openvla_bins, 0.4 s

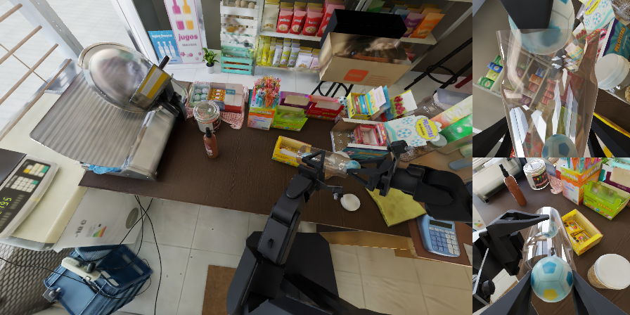R 358 33 508, -62 -21 76, 74 -49 47, 41. L 294 10 573, 66 -69 31, 37 65 66, 71. Camera 755, 2 -43 -90

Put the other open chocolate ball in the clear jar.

127 129 128 128 128 128 92 128 128 128 128 128 128 77
